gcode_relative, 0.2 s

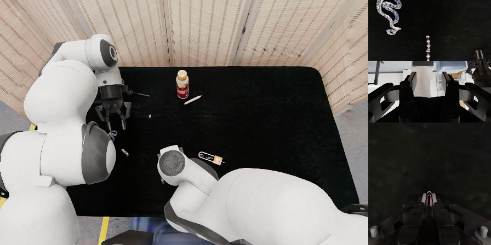R 332 60 20, 1 0 -100, 40 -92 1, 7. L 488 313 138, -83 -21 -52, 22 -97 4, 42. Camera 237 12 857, 38 5 -92, 11 -99 -2

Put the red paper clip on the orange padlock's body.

T1 G91 G1 X5.1 Y-9.7 Z17.6 A0.1 B0.1 C-4.4 S0.0
